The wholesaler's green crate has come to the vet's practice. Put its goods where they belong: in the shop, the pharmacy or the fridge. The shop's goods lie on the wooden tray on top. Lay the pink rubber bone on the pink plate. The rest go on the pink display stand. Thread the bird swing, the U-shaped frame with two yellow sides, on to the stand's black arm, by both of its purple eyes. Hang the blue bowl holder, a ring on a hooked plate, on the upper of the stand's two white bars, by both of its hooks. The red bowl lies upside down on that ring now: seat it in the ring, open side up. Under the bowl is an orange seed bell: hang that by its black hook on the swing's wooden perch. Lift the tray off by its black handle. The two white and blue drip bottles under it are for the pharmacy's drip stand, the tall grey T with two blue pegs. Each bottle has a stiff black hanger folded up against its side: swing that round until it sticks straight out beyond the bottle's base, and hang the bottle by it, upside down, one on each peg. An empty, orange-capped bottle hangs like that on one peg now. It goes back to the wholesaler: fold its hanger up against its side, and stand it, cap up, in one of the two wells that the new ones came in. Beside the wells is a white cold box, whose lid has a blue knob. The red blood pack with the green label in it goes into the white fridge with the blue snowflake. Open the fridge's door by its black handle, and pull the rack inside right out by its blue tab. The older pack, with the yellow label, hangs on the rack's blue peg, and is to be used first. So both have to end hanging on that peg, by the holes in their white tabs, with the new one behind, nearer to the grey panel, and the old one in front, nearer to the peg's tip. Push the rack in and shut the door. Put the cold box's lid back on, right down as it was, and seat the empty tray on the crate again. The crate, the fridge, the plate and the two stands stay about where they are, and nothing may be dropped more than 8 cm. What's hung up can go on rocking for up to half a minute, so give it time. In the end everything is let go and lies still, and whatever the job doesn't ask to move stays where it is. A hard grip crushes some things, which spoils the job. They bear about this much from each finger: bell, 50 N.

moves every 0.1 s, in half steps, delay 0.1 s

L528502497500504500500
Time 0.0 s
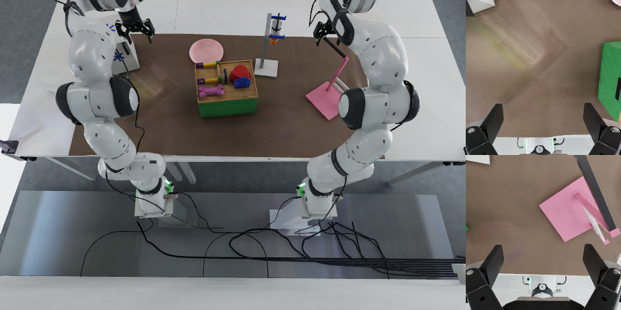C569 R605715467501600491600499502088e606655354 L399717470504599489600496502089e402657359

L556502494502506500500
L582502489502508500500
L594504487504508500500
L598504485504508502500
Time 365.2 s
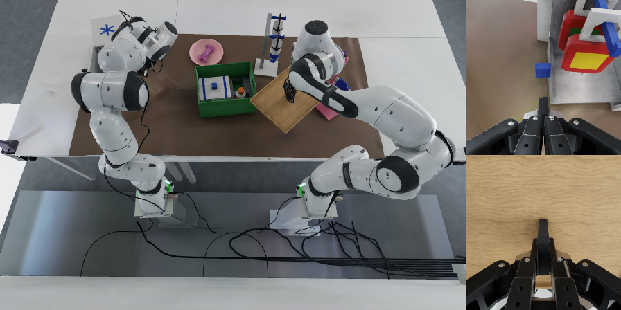C569 R563728418501600504574496567014e623656311 L376765466436576488477496597001e406660367

R383502528492528504490 L510494436512498442500
R381500530494530506490 L502502438514500443500
R381498532494530506490 L494508438518500445500
R381498532496528506490 L478524445522504449500
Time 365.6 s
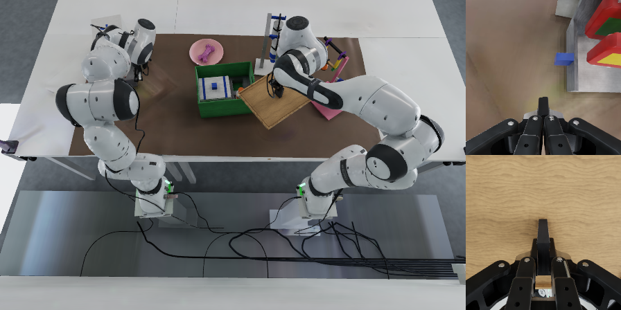C569 R550729422503600503582496557014e615653320 L376766458461592491473498596001e402655355

R383498532496528506490 L464534449526506453500
R383498534496528508490 L450544458529508461500
R383498534494528508490 L445546466529508469500
R385500538494526508490 L443546474529508475500
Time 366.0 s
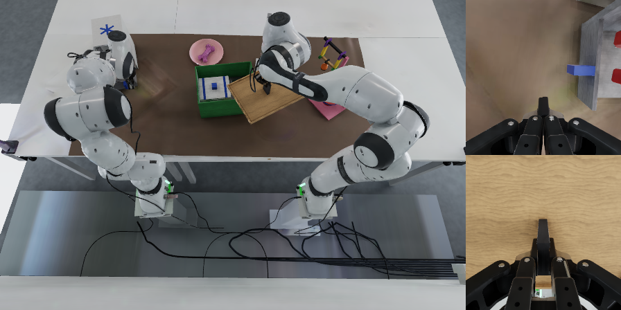C569 R536729428503600504590496544014e607652331 L368775452485599506473490596001e398653346

R385500540494526508490 L445546480529508477500
R385502542494524508490 L466526487521508485500
R385502542494524508490 L482508493512506492500
R387502544494522508490 L498494504506504496500
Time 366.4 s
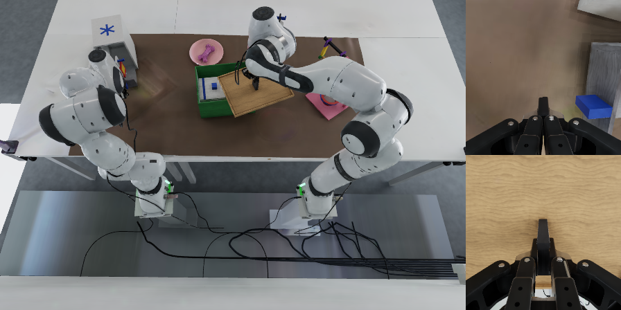C569 R525730434502600503594496535014e600653339 L361781448493598516473483595001e396653344

R390502546494522506490 L506486512504504498500
R392502546494522506490 L506486512504504498500
R396502546494522504490 L506486512504504498500
R401502544494520502490 L504486510
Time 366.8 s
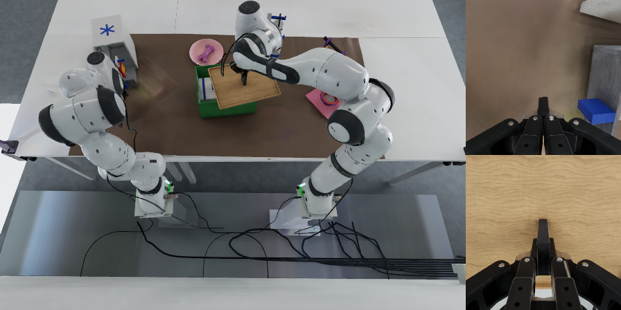C569 R511731442500600503597499524014e591656351 L361782448494598518474481595001e396653344

R411502539496518502490 L502488506
R423500535496514502490 L500490504
R445498522498510500490 L498492500
R453494516498508500490 L498496498
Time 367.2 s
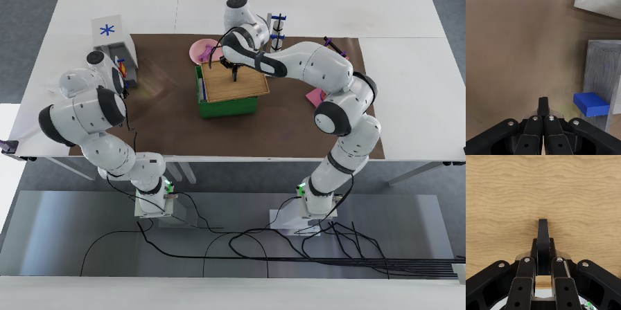C569 R501732448499600502598500518014e584661359 L361780450495598519475480595001e396653344

R456494512498508500490
R458492507498508500490
R458494505498508500490
R460496505498508502490
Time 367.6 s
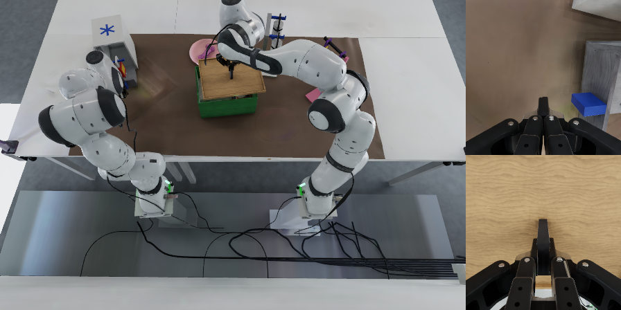C569 R499732451500600502599500515014e582663362 L361780450495598519475480595001e396653343

R462498505498508502490
R464498505498506500490
R464498503496506500490
R468498499
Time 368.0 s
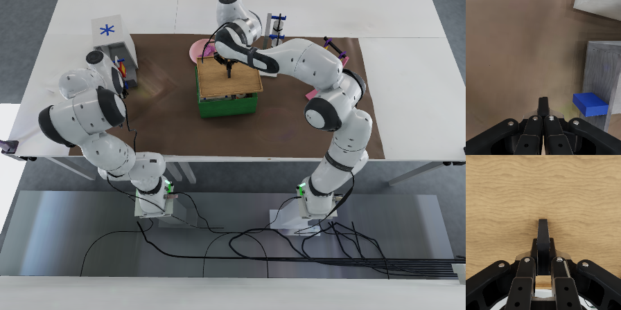C569 R496732453500600502599500513014e580665365 L361780449495598519475480595001e396653343

R472498497
R476496495
R480496493
R480494491
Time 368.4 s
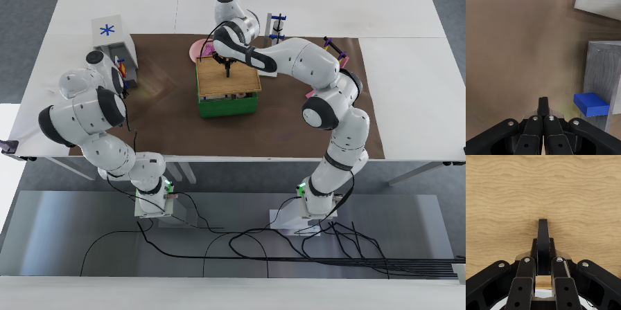C569 R495732453500600501599500512014e578666366 L361780449495598519475481595001e396653343

R482496491
R488498494
R494500498
R500502502
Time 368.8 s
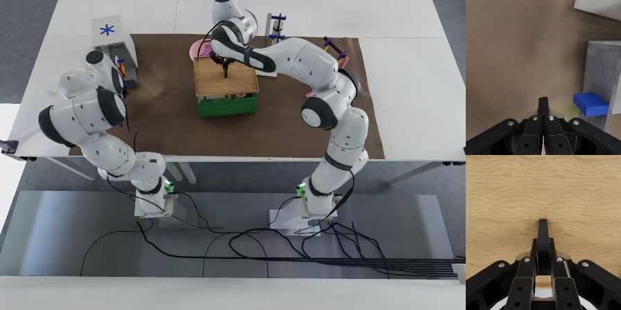C569 R492732452500600501599500511014e577667367 L361780449495598519475481595001e396653343

hold
hold
R504500502
hold
hold
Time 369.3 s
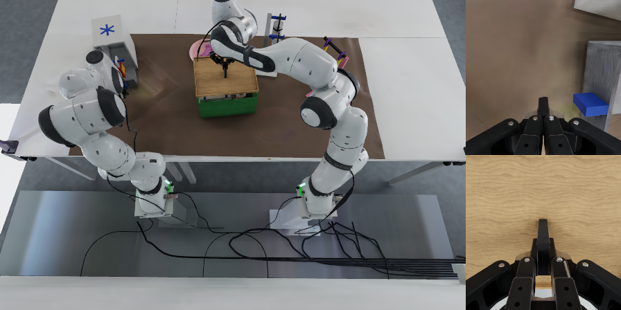C569 R492732452500600501599500511014e577667367 L361780449495598519475481595001e396653344

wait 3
R500518498 L493500522
R500538498 L488502544
R500556500 L486504555
R500570502500498498490 L484510559
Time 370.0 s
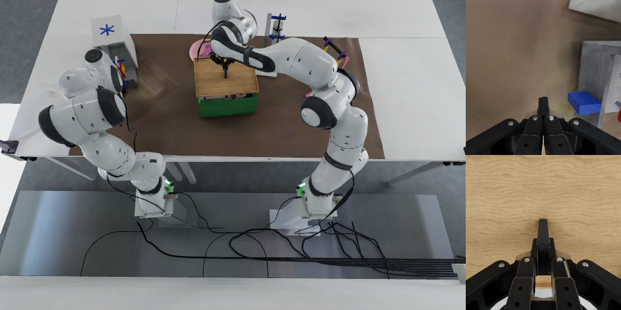C569 R492734452500600500599500511014e577667367 L360778451495598520474480594001e396653344

R500556502 L484518559500504502500
R500536500 L484522561502504504500
R500516500 L482522567506502504500
R500504500 L481520577512500506500
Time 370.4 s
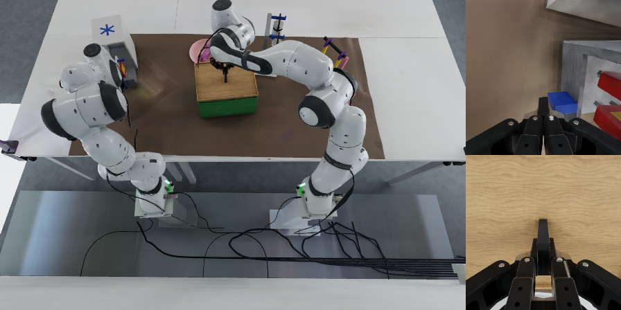C569 R492741453501600499599499512014e576668369 L358778459496598520475479594001e396654350

L477518587516500507500
L475518595518502507500
R504502498 L473518599518502507500
R504502496 L474518601518502509500
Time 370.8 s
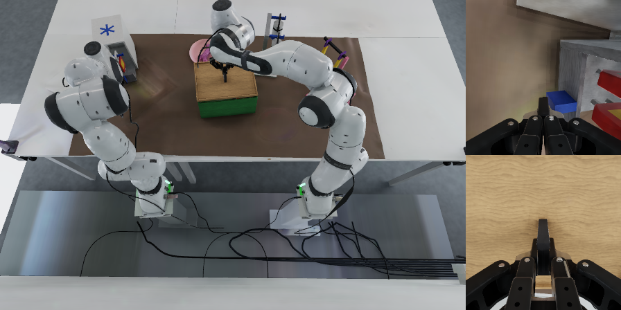C569 R491741453501600500599499512014e576668369 L357778467495596527475473593001e396656356

R506502496 L472518601518500509500
R506498496 L472518601518500509500
R506496496 L469518597516500509500
R504496498 L469518591516500509500
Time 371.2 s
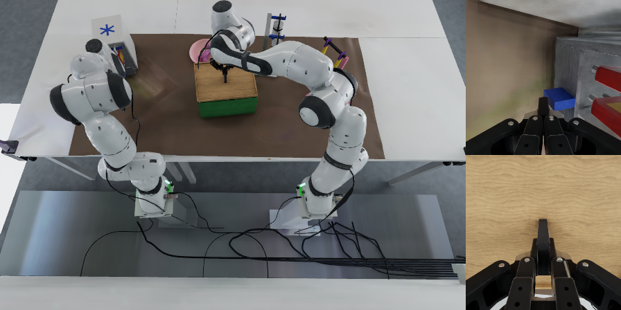C569 R492742453501600500599499512014e576668368 L354778479493593535476464590001e395659364

L472518569512500508500
L474518561508500506500
L476518555506500506500
R498502502 L478516549506500506500
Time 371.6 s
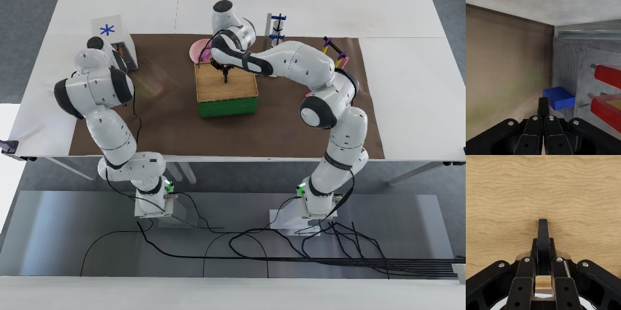C569 R492741452501600500599499512014e577667367 L352778488491592539476460588001e395661370

R498502502 L480516547504500506500
L480516543504500504500
L481518539
L481518537
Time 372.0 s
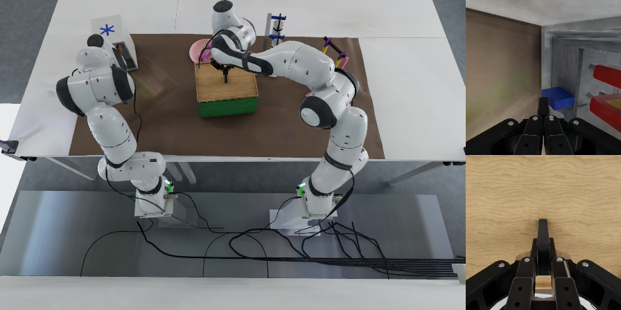C569 R492741452501600500599499512014e577667368 L351778492491591541477458588001e395663373

L483518535
L483518535
L485518529
L487518522
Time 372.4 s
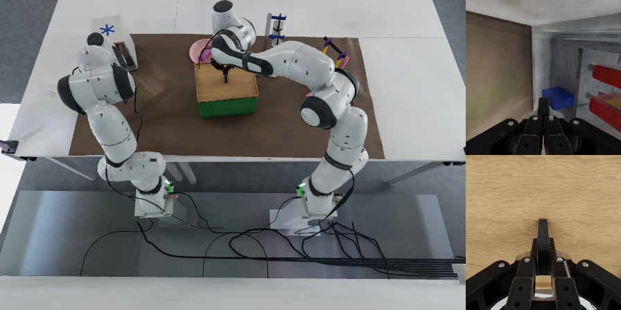C569 R492741452501600500599499512014e577667368 L350778495490591541477457587001e394664375

L487520518
L489520514
L488516512
L491514514
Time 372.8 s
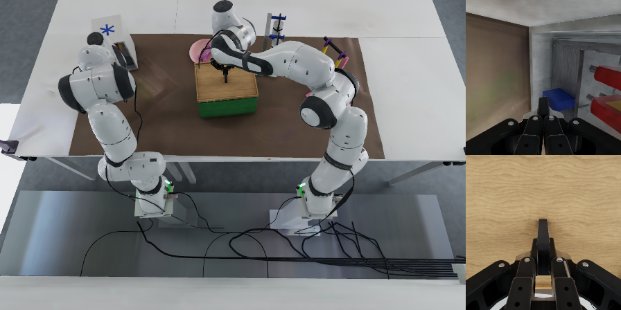C569 R492742452501600500599499512013e577667368 L349779496490591541477458588000e394665376

L493512514
L493510514
L493508514
L493508514
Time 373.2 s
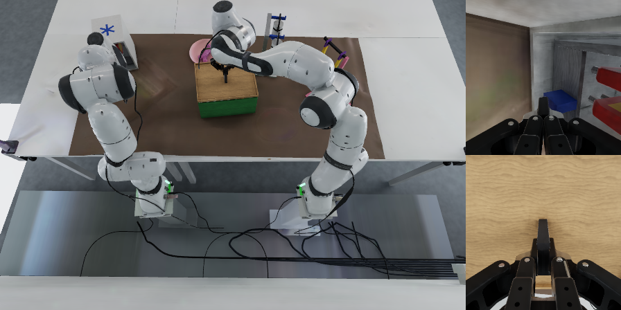C569 R492742452501600500599499512013e577668368 L349779496490591541477458588000e394665376

L493508514
R498506502 L500506486
R498514502 L507504460
R498520502 L514498433502502504500
R500526502 L521490407500504504500
R502528500 L524464397498514506500
R504528498 L524438395494522508500
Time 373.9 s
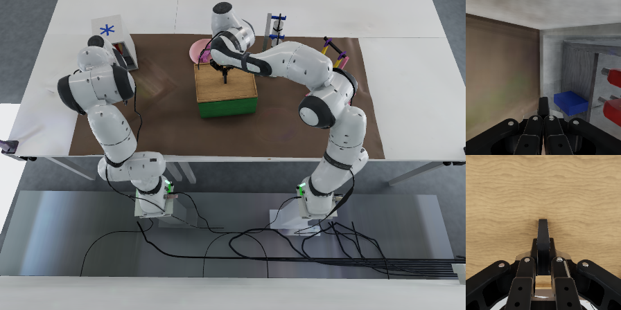C569 R491745453500600500599500512014e576668368 L350780490490591540479459588000e394663372

R506520496 L519414409490534510500
R506516494 L515404419484540511500
R506516494 L512424438488534508500
R506514494 L506426446486536510500
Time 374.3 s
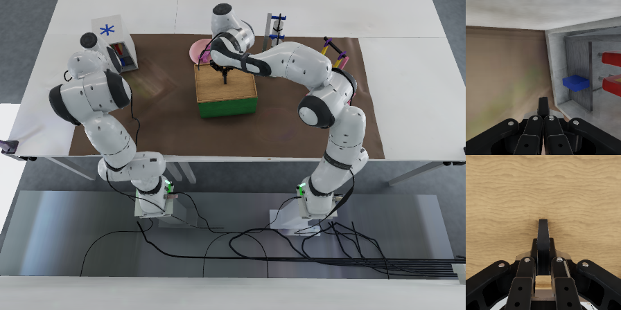C569 R491745453500600500599500512014e576668369 L352769483493592538493461592000e395658362

R506514494 L502428452484538513500
R506514494 L499446460486532512500
R506514494 L495434464486534512500
R506514494 L491428462485538515500
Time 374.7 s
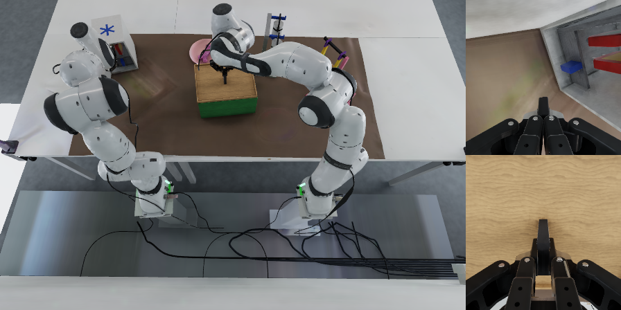C569 R491745453500600500599500512014e576668369 L353758479496594534511467594000e395655354

R506514494 L491442464486530512500
R506514494 L489432464486532512500
R506514494 L489426462485536515500
R506514494 L489440466488530512500
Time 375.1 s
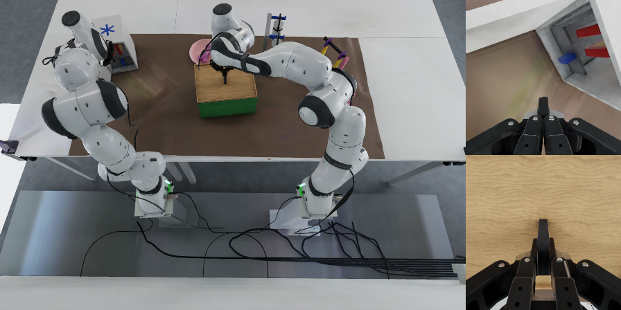C569 R491745453500600500599500512014e576668369 L353748477498596529529473592000e396654350

R506514494 L481436467486534512500
R506514494 L473438467485538515500
R506514494 L459440467483546515500
R506514494 L447444472483548515500
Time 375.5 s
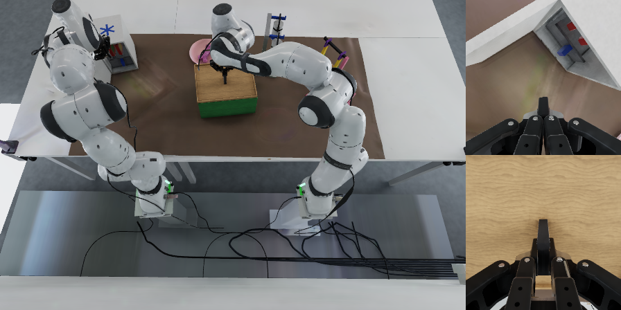C569 R491745453500600500599500512014e576668369 L352738474499597524547479586000e396654348

R506514494 L433458476483548515500
R506514494 L419474485482548513500
R506514494 L406494495480550513500
R506514494 L398508504480550511500
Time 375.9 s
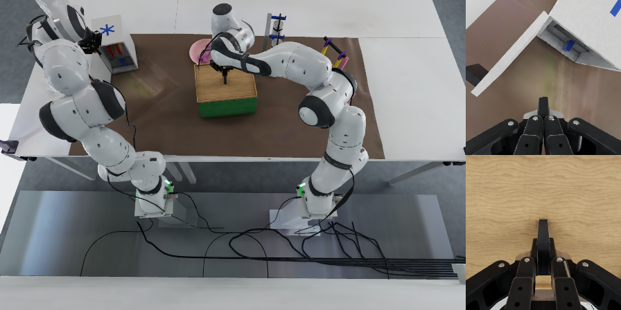C569 R491745453500600500599500512014e576668369 L343729470501599517572488569000e394655351

R506514494 L394516512480548509500
R506514494 L396518516480548505500
R506514494 L396518516482548505500
R506514494 L396518516482548505500
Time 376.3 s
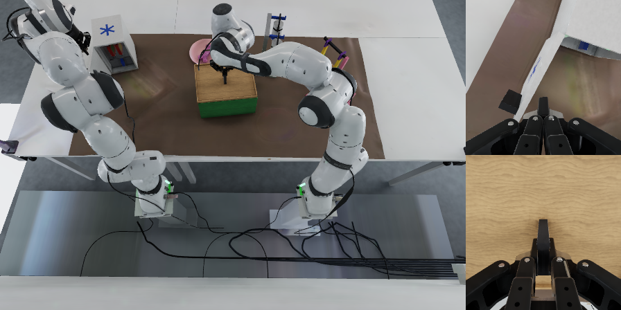C569 R491745453500600500599500512014e576668369 L330729470501600510586494550000e391658359

R506514494 L406534513484542503500
R506514494 L416552511486536502500
R506514494 L440568510490524502500
R506514494 L462574505492512502500
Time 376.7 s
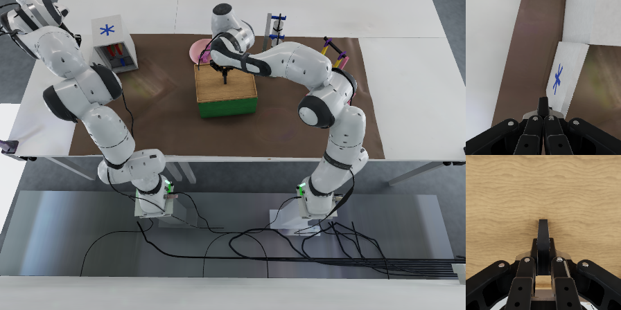C569 R491745453500600500599500512014e576668369 L318734471502600503596497529000e385663370

R506514494 L478566503494504502500
R506514494 L484544505
R506514494 L486536502
R506514494 L488534500
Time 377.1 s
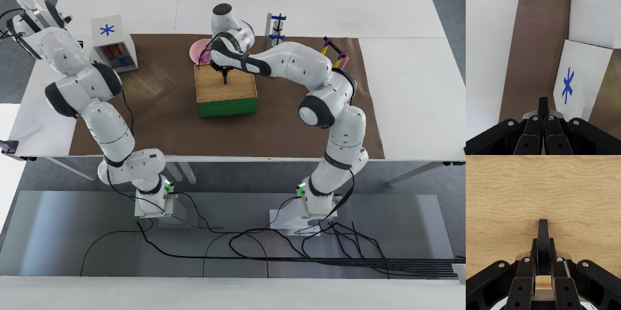C569 R491745453500600500599500512014e576668369 L315742472502600499597498525000e383666375

R506514494 L490534498
R506514494 L492538496
R506514494 L492538496
R506514494 L494538496
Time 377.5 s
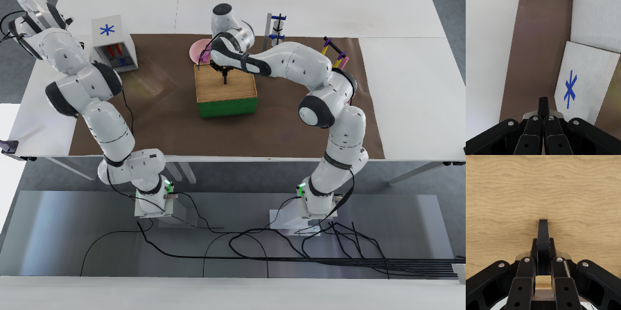C569 R491745453500600500599500512014e576668369 L315745472502600499597498525000e383667375

R506514494 L494538496
R506514494 L494536496
R506514494 L494530494
R506514494 L494524494
